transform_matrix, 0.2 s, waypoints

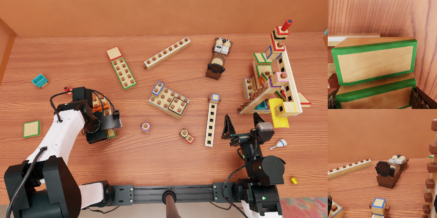R 242 -233 189, 100 8 -4, 8 -99 -10, 96. L 241 283 46, 1 -1 -100, -96 -27 0, 63. Camera 60 34 796, 34 -1 -94, -3 -100 0
right matrix: 0.050 0.080 0.996 0.242 -0.097 -0.992 0.085 -0.233 0.994 -0.101 -0.042 0.189; gripper: 0.096
left matrix: 0.269 -0.963 0.006 0.241 -0.963 -0.269 -0.008 0.283 0.009 -0.003 -1.000 0.046; gripper: 0.063

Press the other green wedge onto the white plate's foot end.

right matrix: 0.049 0.080 0.996 0.242 -0.099 -0.991 0.085 -0.233 0.994 -0.103 -0.041 0.189
left matrix: 0.268 -0.963 0.005 0.240 -0.963 -0.268 -0.011 0.283 0.012 -0.002 -1.000 0.044; gripper: 0.023
